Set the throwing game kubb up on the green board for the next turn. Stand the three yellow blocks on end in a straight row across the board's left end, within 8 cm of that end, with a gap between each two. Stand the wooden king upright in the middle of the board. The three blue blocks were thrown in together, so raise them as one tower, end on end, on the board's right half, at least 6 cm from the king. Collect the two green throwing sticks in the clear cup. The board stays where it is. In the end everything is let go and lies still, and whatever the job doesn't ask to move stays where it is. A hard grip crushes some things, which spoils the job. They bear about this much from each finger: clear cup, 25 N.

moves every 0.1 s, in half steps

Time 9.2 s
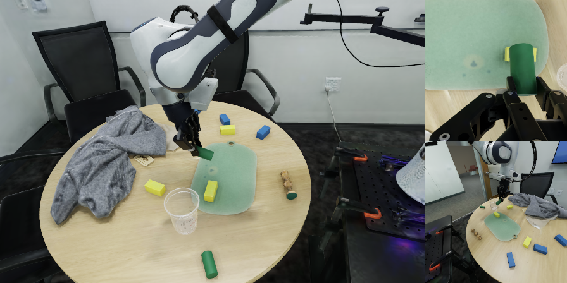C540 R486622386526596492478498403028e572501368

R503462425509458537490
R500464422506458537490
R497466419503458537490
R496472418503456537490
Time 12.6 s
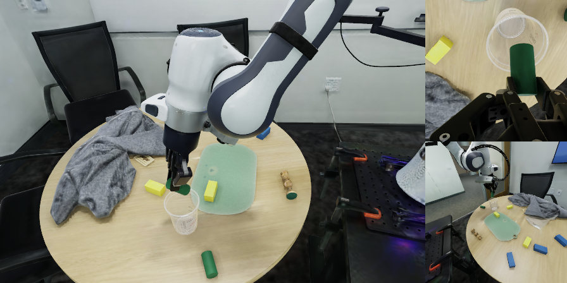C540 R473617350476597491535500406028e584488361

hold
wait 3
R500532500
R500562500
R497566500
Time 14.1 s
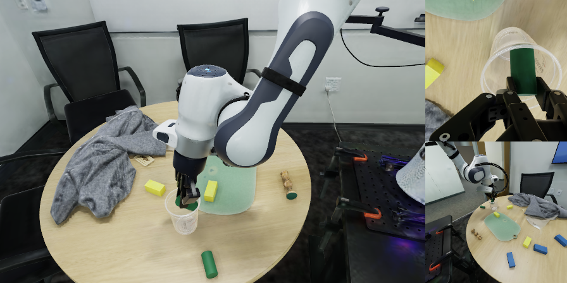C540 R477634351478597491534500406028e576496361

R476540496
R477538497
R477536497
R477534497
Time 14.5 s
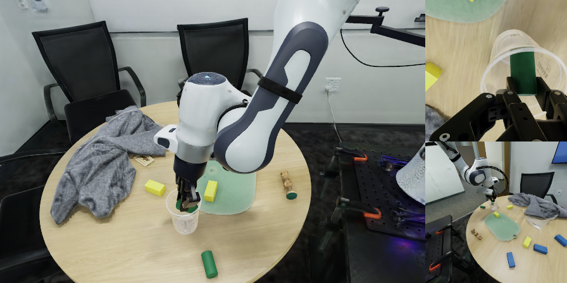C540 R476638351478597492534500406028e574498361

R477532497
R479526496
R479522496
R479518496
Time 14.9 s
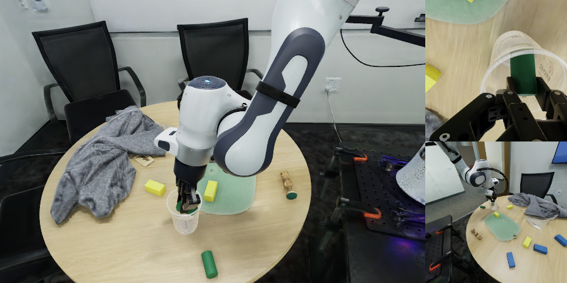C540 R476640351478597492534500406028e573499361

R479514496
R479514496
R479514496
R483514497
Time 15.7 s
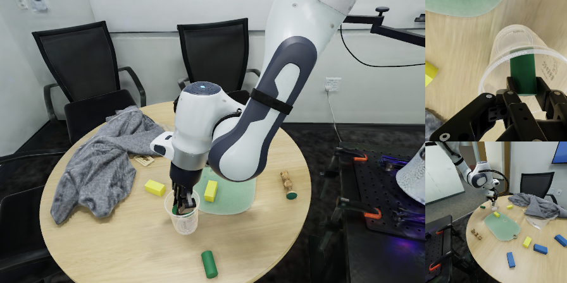C540 R473642350477597491535500406028e571502361

R501496504
R501496504
R503496506
R504496504
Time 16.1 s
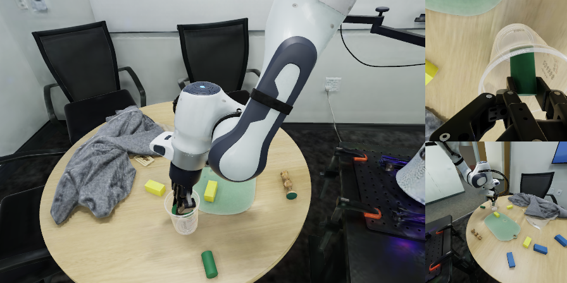C540 R473642350477597491535500406028e571502361

R504496504
R504496501
R503496500
R504496499
R504496499
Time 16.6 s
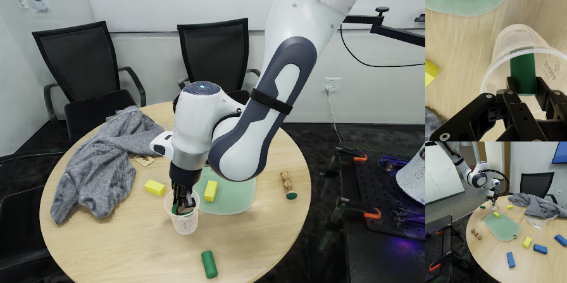C540 R473642351477597492535500406028e571502361

R503496500499502499514
R504498501500502497511
R504498501500502497511
R506500500
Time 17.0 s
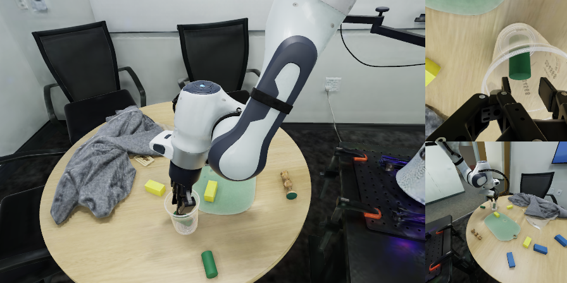C540 R473641351477597492535501406039e571502361

R506500497
R506500497
R506500500
R503500500
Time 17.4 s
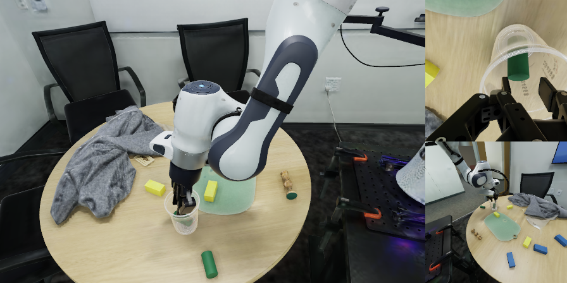C540 R474642350477597492535500406039e571502361

hold
hold
hold
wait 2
R500452500
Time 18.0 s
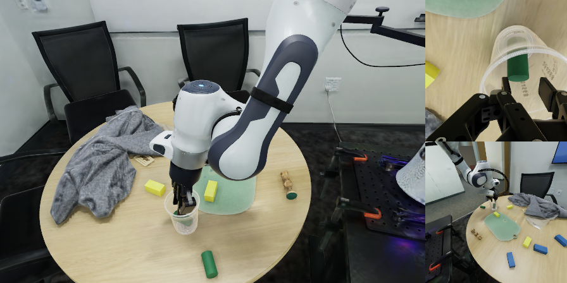C540 R474641350478597492534500406039e572501361

R500404500
R508396489501492496500
R519406477504482490500
R535444461508470483500
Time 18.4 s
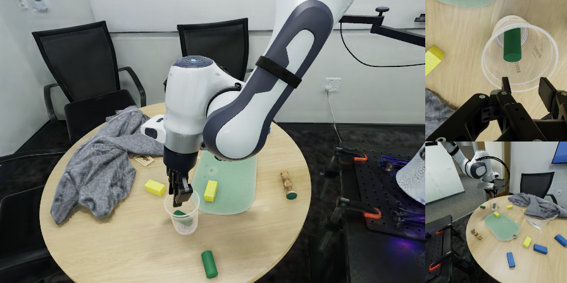C540 R474628349481598492538500408039e577495360

R542480451511462477500
R540504447514456477500
R532512447515452476500
R521516450517450477500
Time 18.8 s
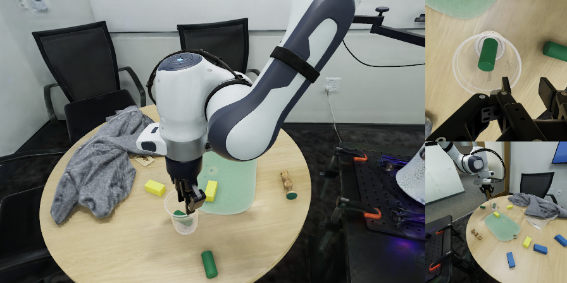C540 R481626342494600496553500415039e580492357

R515516453517448477500
R508522455518448479500
R505528455518448479500
R502532455520448480500
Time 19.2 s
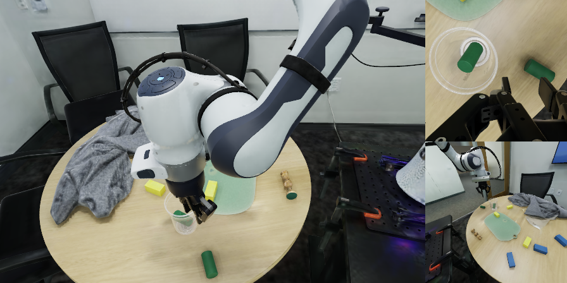C540 R487626336506600507571501430039e579493353

R501534453521448481500
R501536453522448483500
R499536452522448483500
R499538452524448484500
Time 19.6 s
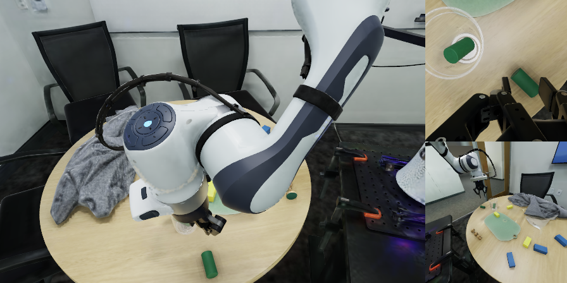C540 R491629329512596525587502451039e577498345

R499538452524448484500
R501542453525448486500
R502544452524448487500
R502548452525448488500
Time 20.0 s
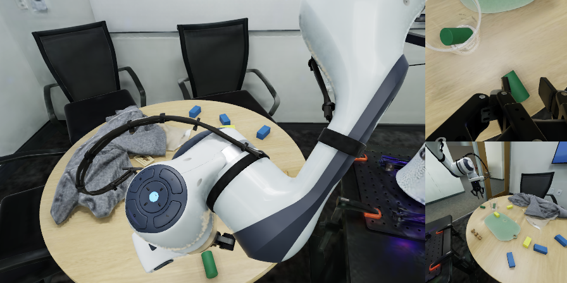C540 R493632324510591540595503470039e575501339

R504550453525448488500
R504554453527448490500
R504556453528448491500
R502560458527450493500
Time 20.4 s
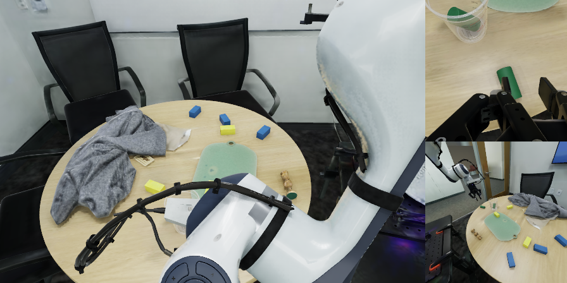C540 R496637318499582557600503497039e576506329

R501562462523456494500
R498558467518464495500
R495554476514470494500
R494548480510476496500
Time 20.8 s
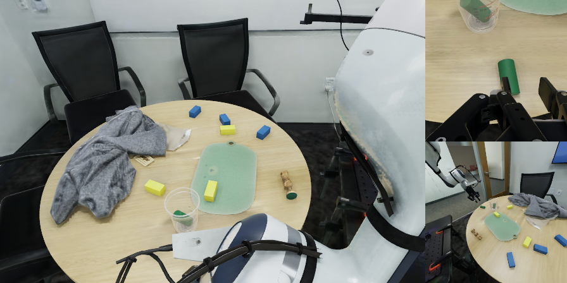C540 R498642315489575565599502515039e576510323

R493546482508480497500
R493544482507482496500
R494546480506484497500
R497546480506484497500
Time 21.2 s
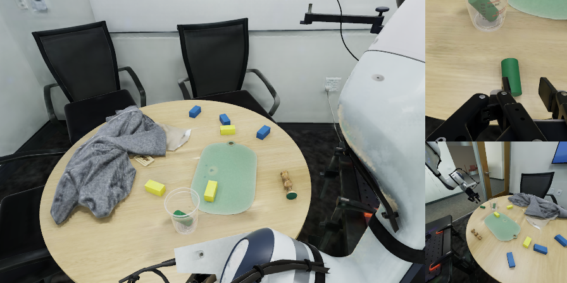C540 R497644315483571568597501522039e577512320

R497546480503486497500
R497540480500490497500
R497536480497494497500
R495532482497496497500
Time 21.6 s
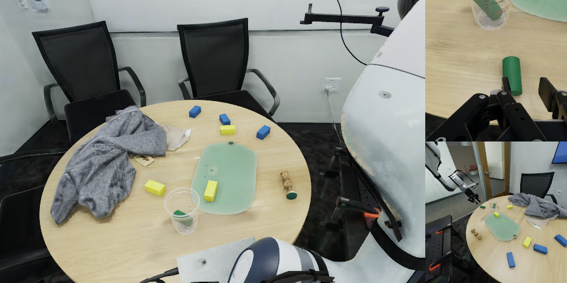C540 R497646315481569570597500526039e577514319

R495532482497496497500
R497530483496496496500
R498524487
R500514492
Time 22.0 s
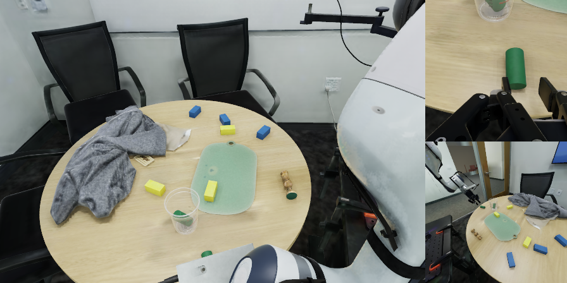C540 R497650313480570569596500527039e576516318

R499504496
hold
R501496499
R504496501
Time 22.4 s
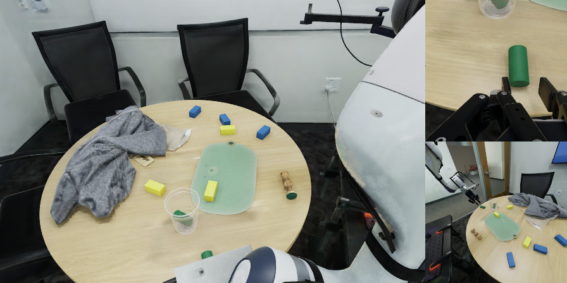C540 R496650313480570568596500528039e576517318

R506498503
R506498503
R506498503
R507498501
R507498501
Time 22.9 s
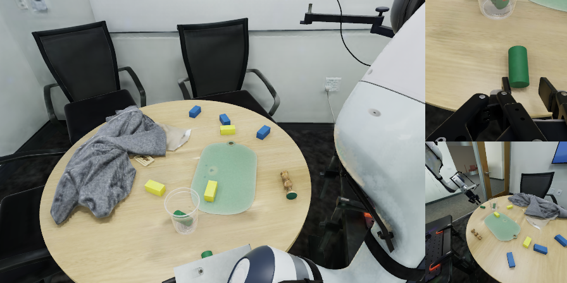C540 R496650313480571568596500528039e576517318

R506498500
R506496500
R504496501
R504496501
R504498501
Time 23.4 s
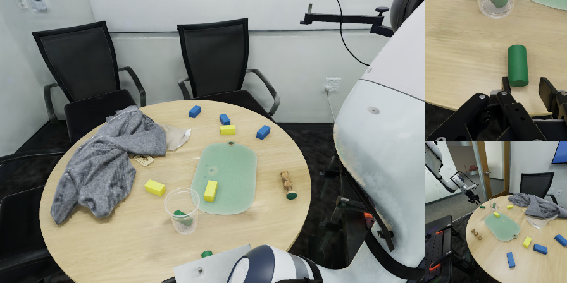C540 R496650313481571568596499528039e575517318

R504498501
R504500501
hold
hold
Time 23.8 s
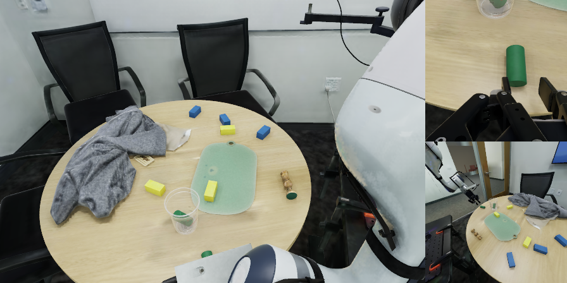C540 R497650313481571568596499528039e576516318

hold
hold
hold
R496514510500500503522
R493526518500500503522
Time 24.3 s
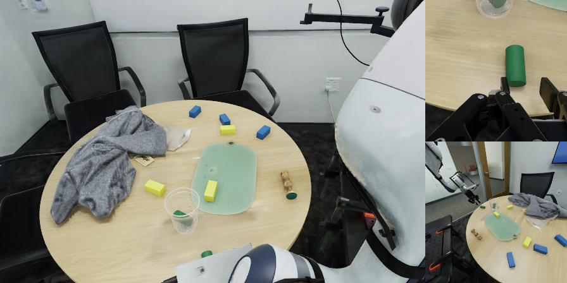C540 R497650313481571568596499528046e575516318

R490534524500500503519
R488538527500500503509
R485538524
R483534520
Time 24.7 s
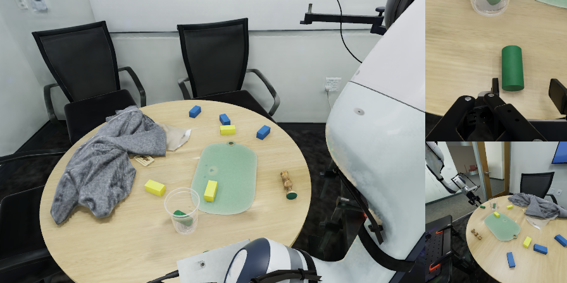C540 R498653316483572567596498527060e574517319

R482532516503498506500
R480528514503498506500
R479528513504498507500
R476528513504498507500
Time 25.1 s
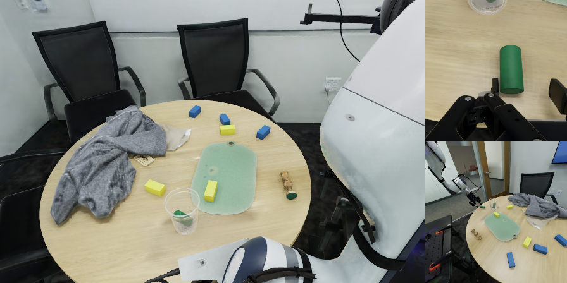C540 R498656318484572567596497527060e574519320

R476524510504498507500
R477520506503498508500
R475516503503498508500
R475514500503498508500
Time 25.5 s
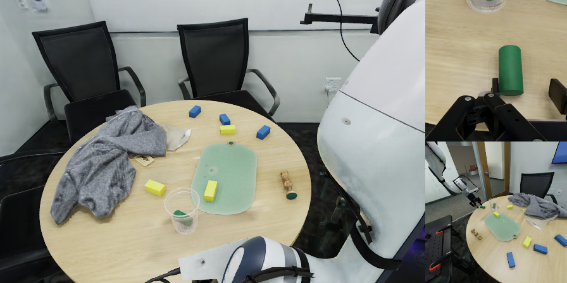C540 R498657319484572567596497527060e573519320

R476512502503498508500
R476512502503498508500
R479512502502498507500
R484510499
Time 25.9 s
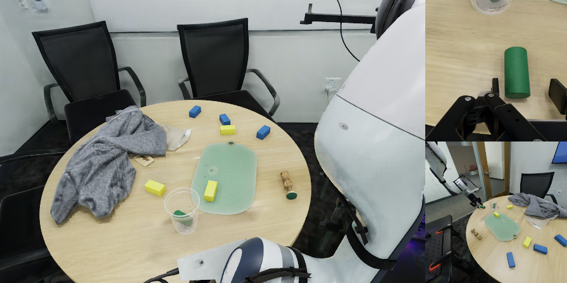C540 R496658320481572567596499528060e573521319

R490506499
R494502497
R500498497
R501496499
